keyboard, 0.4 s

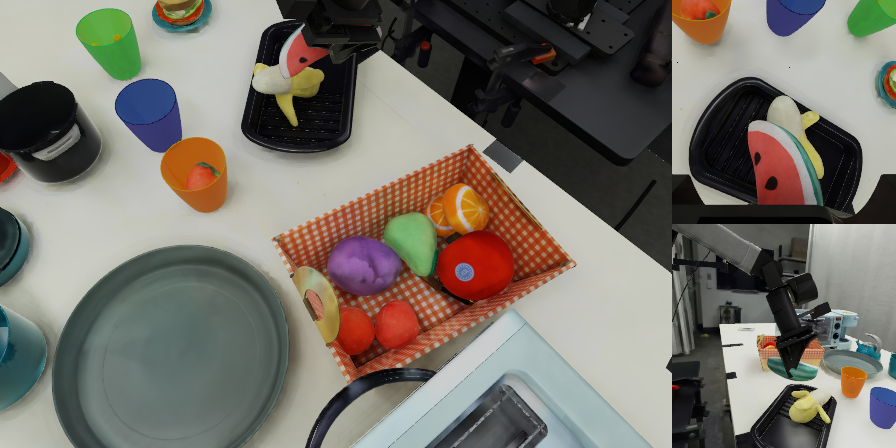R 2 433 485, -49 87 9, -37 -30 88, 47. Camera 556, 1 89 46, 100 -1 0

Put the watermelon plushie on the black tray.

> a12 f4 w47 i2 q3 x13
